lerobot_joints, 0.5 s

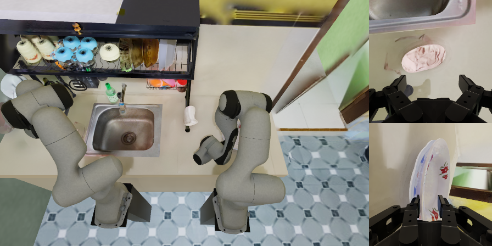R joints -1 56 16 -139 -122 99 49, 399 -350 69, 57 -68 -45, 30 -34 89, 28. L joints 35 45 13 -112 -22 154 112, 390 750 132, 0 -1 -100, -100 4 0, 85. Camera -172 -46 1312, 49 0 -87, 4 -100 2
{"right_j1.pos": -1.4, "right_j2.pos": 56.3, "right_j3.pos": 15.9, "right_j4.pos": -138.6, "right_j5.pos": -122.4, "right_j6.pos": 98.6, "right_j7.pos": 49.1, "right_grip.pos": 32, "left_j1.pos": 34.7, "left_j2.pos": 44.9, "left_j3.pos": 12.9, "left_j4.pos": -111.9, "left_j5.pos": -22.4, "left_j6.pos": 154.0, "left_j7.pos": 111.6, "left_grip.pos": 100}

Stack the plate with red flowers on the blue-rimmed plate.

{"right_j1.pos": 0.6, "right_j2.pos": 55.3, "right_j3.pos": 19.8, "right_j4.pos": -141.6, "right_j5.pos": -117.3, "right_j6.pos": 96.1, "right_j7.pos": 50.4, "right_grip.pos": 42, "left_j1.pos": 30.0, "left_j2.pos": 48.5, "left_j3.pos": 16.6, "left_j4.pos": -109.8, "left_j5.pos": -29.2, "left_j6.pos": 153.9, "left_j7.pos": 89.7, "left_grip.pos": 100}
